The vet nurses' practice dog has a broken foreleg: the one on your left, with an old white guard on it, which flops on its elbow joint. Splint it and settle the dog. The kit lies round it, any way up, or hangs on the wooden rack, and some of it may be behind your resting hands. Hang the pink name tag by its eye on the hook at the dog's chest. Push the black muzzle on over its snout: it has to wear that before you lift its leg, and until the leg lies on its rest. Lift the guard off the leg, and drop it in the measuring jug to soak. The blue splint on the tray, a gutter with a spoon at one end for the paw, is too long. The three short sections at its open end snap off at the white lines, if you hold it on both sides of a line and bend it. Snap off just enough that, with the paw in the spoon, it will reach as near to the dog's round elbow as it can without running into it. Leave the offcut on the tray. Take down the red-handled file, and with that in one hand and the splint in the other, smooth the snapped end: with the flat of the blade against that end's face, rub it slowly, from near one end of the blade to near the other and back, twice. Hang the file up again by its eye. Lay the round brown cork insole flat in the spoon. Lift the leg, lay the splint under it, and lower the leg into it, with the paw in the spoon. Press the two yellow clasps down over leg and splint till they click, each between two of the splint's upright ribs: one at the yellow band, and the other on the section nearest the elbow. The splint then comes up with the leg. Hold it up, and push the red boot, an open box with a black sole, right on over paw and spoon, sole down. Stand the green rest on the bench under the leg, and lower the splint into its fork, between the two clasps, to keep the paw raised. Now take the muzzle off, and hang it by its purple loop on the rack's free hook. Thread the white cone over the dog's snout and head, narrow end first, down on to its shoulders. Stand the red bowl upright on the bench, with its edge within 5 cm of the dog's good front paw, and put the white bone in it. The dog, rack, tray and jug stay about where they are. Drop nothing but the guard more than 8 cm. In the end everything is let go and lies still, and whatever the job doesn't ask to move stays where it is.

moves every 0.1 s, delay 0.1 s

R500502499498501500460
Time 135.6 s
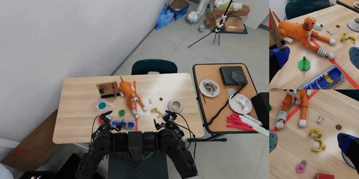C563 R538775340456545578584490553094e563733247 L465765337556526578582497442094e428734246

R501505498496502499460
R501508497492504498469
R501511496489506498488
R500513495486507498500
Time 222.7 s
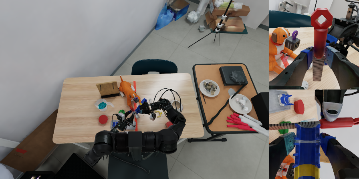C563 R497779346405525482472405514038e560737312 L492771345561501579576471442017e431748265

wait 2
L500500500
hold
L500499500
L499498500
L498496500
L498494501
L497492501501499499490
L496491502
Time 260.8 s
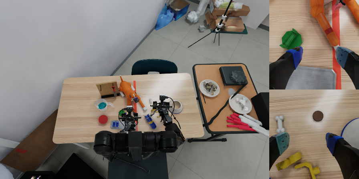C563 R546805376505573568600501492057e557749291 L485801350497575566600502503052e456757271

R509507509500505500500 L508505491493500499500
R505505505500503500500 L509504494495500499500
R503504504 L509504494495501499500
R503504504500502500500 L510503494495501499500
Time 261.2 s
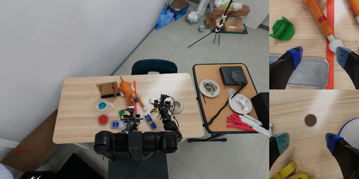C563 R550808379510573568599500485057e554750295 L488803346498582558600500502052e459757271

R503503504 L508502496496501500500
R503502504501502500500 L508502497496500499500
R502501503 L505501499
L505501499498500499500
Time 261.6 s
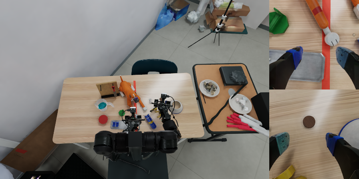C563 R551810380512573567598500483057e553750296 L491804344499585552600500501052e461757272

L506502497497501499500
L506501497
L505500500
L504500501
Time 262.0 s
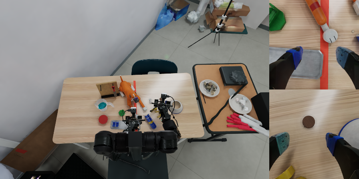C563 R551810381512573567598500482057e553750296 L492805343500587550600500501052e461757272

L503499501
L502499502
L502499502
L502499502
L502499501
hold
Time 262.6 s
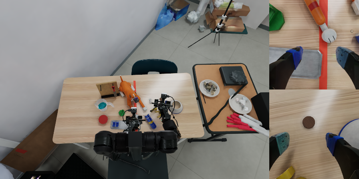C563 R551810381512573568598500482057e552750297 L492805343500587550600499501052e462757272

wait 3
R500502502
R501505504
R501509508
R502513510
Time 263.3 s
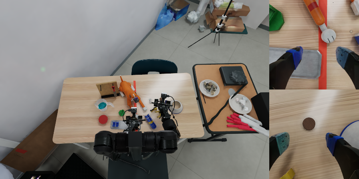C563 R551811383512572568598501482057e551750299 L492805343500587550600499501052e462757272

R501509507
R502509505499500500485
R502509506499500500485
R502509507499500499490
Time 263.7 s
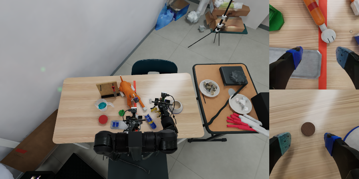C563 R551814386511572568598501482048e548749303 L492805343500587550600499501052e462757272

R501508505
R501506502
R501505501
R501505503
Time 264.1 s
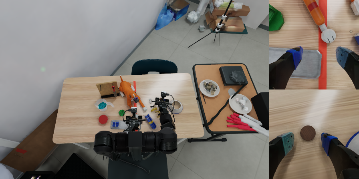C563 R552817388512573568598501482042e545746309 L492805343500587550600499501052e462757272

R501506504
R501504502
R502504500
R501504501
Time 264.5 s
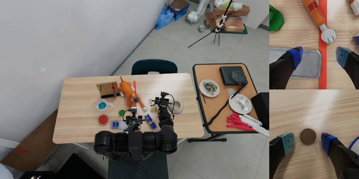C563 R552818389512572568598501482042e542744314 L492805343500587550600499501052e462757272

R501502500499500500460
R501501499499500500460
R502501499500500500472
R502503497499500499491
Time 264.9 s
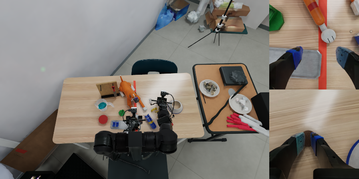C563 R551818390511572568598502482000e540742317 L492805343500587550600499501052e462757272

R502503497
hold
hold
hold
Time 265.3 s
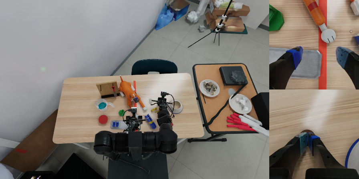C563 R552819390512572568598501482000e540742317 L492805343500587550600499501052e462757272

hold
hold
hold
R500501499
hold
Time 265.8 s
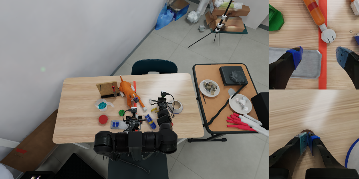C563 R552819390512572568598501482000e540742317 L492805343500587550600499501052e462757272

R500501497
R499502496
R498504493
R498504492
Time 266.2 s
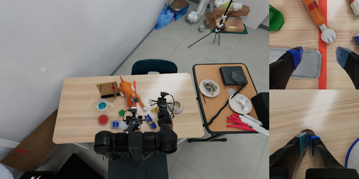C563 R552818389512572569598500483000e541744314 L492805343500587550600499501052e462757272

R498503492
R498502492
R499501493
R499500494
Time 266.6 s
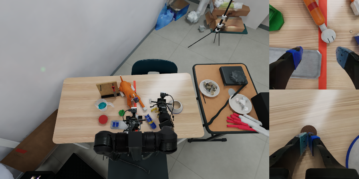C563 R551818388512572569599500484000e543746310 L492805343500587550600499501052e462757272

R500499496499500501540
R501499496500501501540
R500500498500501501536
R499499500501500500516
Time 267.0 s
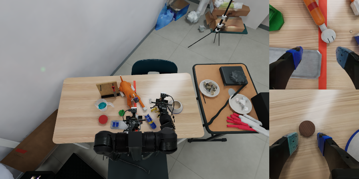C563 R551819386511573567599500483041e545747308 L492805343500587550600499501052e462757272

R500498502501500500505
R500498502
R500498502
R500498502
R500498501
hold
